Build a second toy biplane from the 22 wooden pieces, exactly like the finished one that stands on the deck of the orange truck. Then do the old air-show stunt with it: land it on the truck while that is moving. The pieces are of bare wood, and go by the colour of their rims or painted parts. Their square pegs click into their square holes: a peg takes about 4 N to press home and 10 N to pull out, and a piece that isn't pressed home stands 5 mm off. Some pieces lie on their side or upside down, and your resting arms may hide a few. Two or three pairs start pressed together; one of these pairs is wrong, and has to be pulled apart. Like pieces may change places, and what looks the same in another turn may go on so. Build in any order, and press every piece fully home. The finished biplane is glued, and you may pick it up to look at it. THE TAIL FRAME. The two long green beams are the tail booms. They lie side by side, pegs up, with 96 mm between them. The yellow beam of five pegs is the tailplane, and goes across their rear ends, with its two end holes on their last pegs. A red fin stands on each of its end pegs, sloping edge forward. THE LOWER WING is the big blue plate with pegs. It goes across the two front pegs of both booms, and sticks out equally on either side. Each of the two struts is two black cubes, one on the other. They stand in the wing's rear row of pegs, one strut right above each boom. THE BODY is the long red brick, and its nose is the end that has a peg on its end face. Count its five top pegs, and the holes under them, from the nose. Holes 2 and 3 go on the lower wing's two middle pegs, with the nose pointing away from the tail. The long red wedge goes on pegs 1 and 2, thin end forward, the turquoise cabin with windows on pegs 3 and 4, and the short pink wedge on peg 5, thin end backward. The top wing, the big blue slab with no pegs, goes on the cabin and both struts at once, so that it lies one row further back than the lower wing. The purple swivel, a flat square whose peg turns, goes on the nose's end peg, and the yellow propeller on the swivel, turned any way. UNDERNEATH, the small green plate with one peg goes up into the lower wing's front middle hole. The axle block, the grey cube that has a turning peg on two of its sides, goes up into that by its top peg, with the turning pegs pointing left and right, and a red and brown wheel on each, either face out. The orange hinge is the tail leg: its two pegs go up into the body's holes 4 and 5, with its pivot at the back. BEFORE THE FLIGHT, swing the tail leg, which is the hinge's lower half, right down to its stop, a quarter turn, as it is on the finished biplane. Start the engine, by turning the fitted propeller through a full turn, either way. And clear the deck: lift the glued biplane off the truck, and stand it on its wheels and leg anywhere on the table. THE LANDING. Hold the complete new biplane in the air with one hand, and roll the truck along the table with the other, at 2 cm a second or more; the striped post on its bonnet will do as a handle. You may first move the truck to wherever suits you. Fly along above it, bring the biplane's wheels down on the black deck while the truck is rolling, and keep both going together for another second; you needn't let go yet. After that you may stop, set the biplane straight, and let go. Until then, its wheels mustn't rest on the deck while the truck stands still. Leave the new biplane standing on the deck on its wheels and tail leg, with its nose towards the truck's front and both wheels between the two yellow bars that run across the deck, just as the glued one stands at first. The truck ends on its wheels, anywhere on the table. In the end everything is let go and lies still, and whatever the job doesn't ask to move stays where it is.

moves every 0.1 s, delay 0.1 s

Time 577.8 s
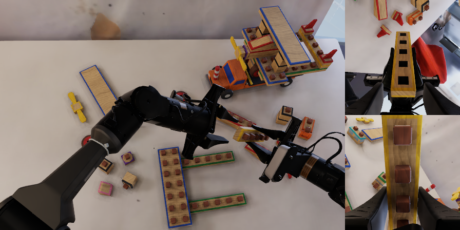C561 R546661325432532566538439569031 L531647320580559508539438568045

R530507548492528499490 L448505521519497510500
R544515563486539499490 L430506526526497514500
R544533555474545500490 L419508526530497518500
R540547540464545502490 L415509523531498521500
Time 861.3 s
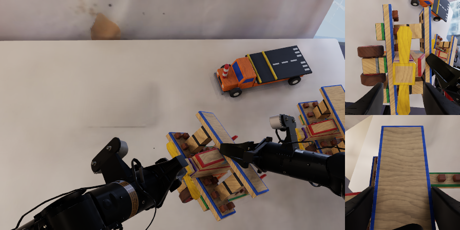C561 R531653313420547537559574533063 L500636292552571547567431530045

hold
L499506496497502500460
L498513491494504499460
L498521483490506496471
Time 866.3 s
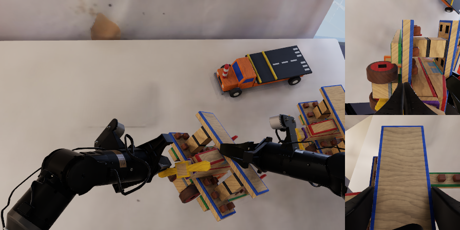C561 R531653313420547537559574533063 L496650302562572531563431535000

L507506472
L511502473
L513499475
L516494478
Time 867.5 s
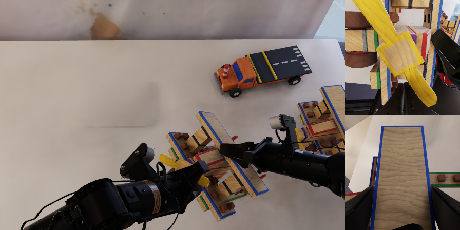C561 R531653313420547537559574533063 L512642288562572532563431535000

L507483521
L502486515
L498488507
L490485498
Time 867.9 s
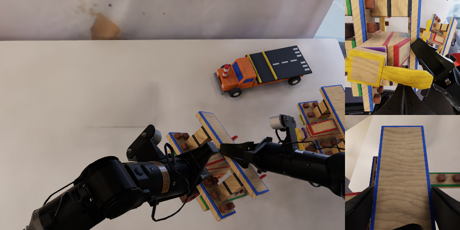C561 R531653313420547537559574533063 L515637294562572532563430535000

L484480493
L480477490
L479474489
L485482492
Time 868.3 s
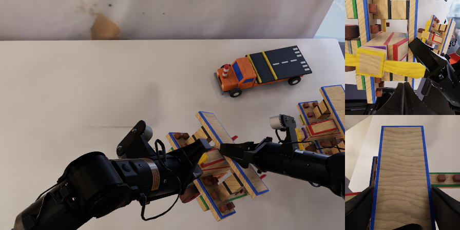C561 R531653313420547537559574533063 L510632293561573532564431535000

L492490495
L497495497
L498496498
L498496498
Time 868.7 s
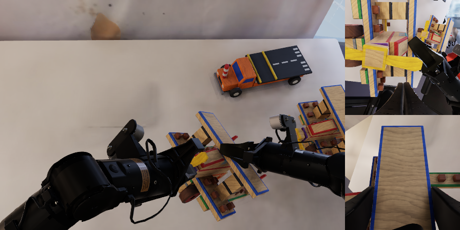C561 R531653313420547537559574533063 L508629292561573532564431535000

L498496498
L499497498
L499498499
hold
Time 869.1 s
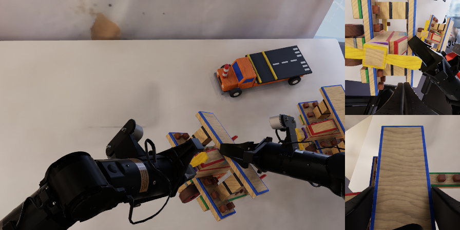C561 R531653313420547537559574533063 L508628291561573531564431535000

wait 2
R503493503506498496490 L501503514503499501529
R505486507511495493490 L502507527506499503529
R511473513520492485490 L503514552511499505519
R517464517527490479490 L504521571515499508500
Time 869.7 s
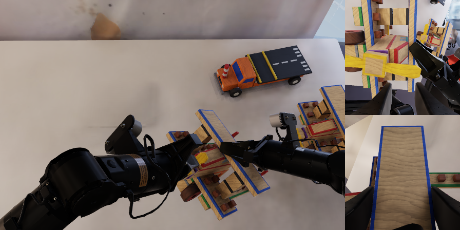C561 R531650314420548537560570539063 L507629296560573534565431533027

R525459521530491474490 L500525582518499509500
R531459522531493471490 L497526583518500510500
R536457522531496469490 L491527583519501511500
R540456522531498468490 L488529582519501512500
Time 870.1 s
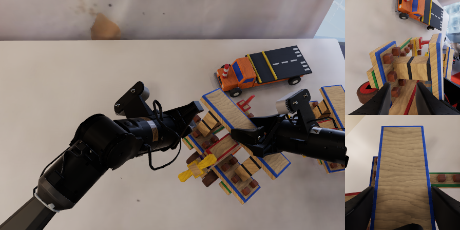C561 R537637319428555542567538564063 L506638321552572547572434522028

R541457521528501471490 L485529581519502513500
R541458519526503473490 L484530580519503513500
R534466516521504479490 L483532580521504515500
R527473513517504484490 L484533579521505515500
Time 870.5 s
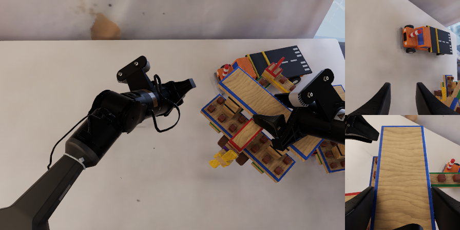C561 R547626324443562554570502571063 L500649347543568559581442508028

R519482511513503490490 L490535578523507516500
R513486510511503494490 L494537577524509517500
R511488510510503495490 L509540572527511518500
R510488510510503496490 L522542567529512518500
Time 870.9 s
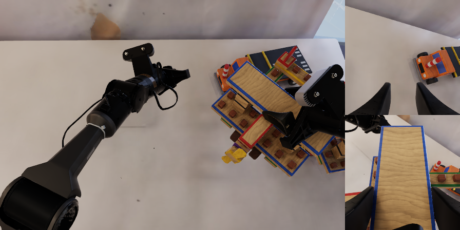C561 R550623324447563557569493572063 L497662372537561570590459487028

R510488511510503496490 L542540552530514517500
R510488511509503496490 L558537538530515515500
R509489510508504497490 L573530517529516511500
R507490509507504498490 L580524503528516509500
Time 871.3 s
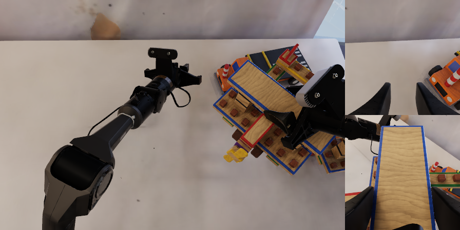C561 R551622325449563559569490571063 L509678390539545580592483464028

R504493506505502499490 L576517496522513505500
R502496503 L569511494518510503500
L547505500511506500500
L527503506506502499500
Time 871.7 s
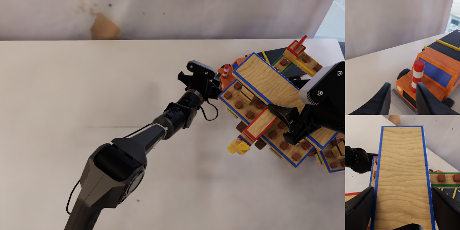C561 R553621327451560563571485569063 L534685389550530581585500447028

L512501506503501499500
L503500504
L501502501
L500503500
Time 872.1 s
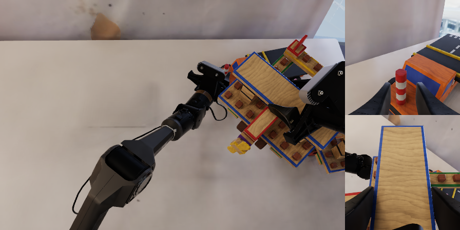C561 R553620327451560563571485569063 L539685391552526581584502446028

L500503500
L500503500
L500503500
L500502500
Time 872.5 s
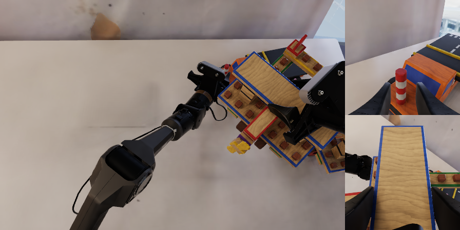C561 R553620327451560563571485569063 L539685391552526581584502446028

hold
hold
hold
L503501506
L505504512501499500500
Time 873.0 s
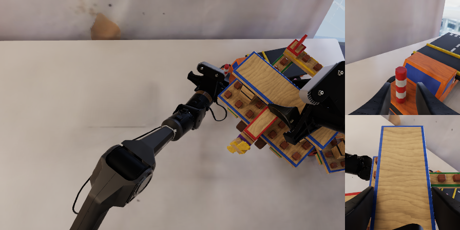C561 R553620327451560563571485569063 L539686391552526581584502446028

L507505515
L507506516
L506506513
L504504511
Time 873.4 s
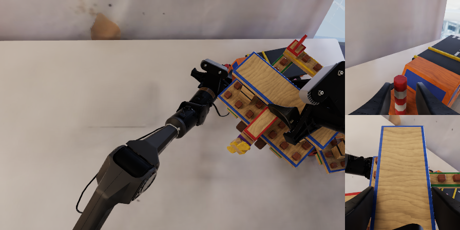C561 R553620327451560563571485569063 L542687395552525582584502446028

L502503507
L501502505
L500502503
L499501501
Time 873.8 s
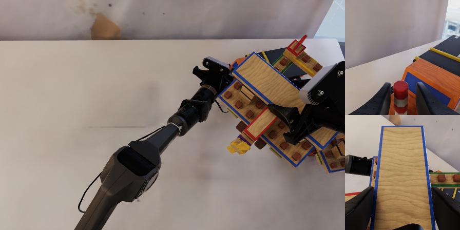C561 R553620327451560563571485569063 L543688398552525582584503446028

L499501501
hold
hold
L499501500499500500471
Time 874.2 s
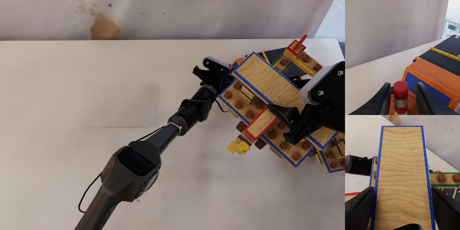C561 R553620327451560563571485569063 L543688398551525582584503446028

L499501500499499500471
L500500500499500500486
L501500499500500501486
L501500499500500500486
